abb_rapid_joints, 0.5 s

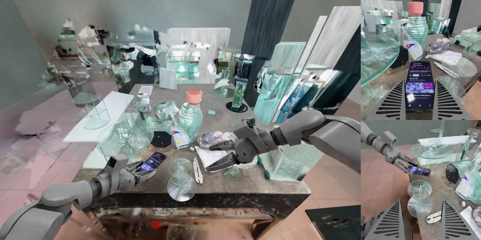R joints -49 -55 -2 -126 24 -45 63, 445 -95 250, 20 74 -64, 96 -27 -2, 98. L joints 84 24 -14 -136 -11 41 -34, 466 180 162, 70 -47 -53, -55 -83 1, 71. Base. Camera 56 24 725, 81 0 -59, 0 -100 -1
T_ROB_R: MoveAbsJ [-49.1,-55.4,-1.9,-125.8,23.5,-44.7,63.3], vmax, fine, tool0;
T_ROB_R: g_MoveTo 98.1;
T_ROB_L: MoveAbsJ [83.8,23.8,-13.6,-135.6,-10.8,40.7,-33.7], vmax, fine, tool0;
T_ROB_L: g_MoveTo 70.8;
Set_base [0.0,0.0,0.0];

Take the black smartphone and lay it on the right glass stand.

T_ROB_R: MoveAbsJ [-29.1,-59.0,-20.6,-110.8,25.7,-32.7,70.5], vmax, fine, tool0;
T_ROB_R: g_MoveTo 99.8;
T_ROB_L: MoveAbsJ [69.1,41.0,-13.4,-127.6,-18.1,39.8,-56.0], vmax, fine, tool0;
T_ROB_L: g_MoveTo 29.4;
Set_base [-0.2,0.0,0.0];
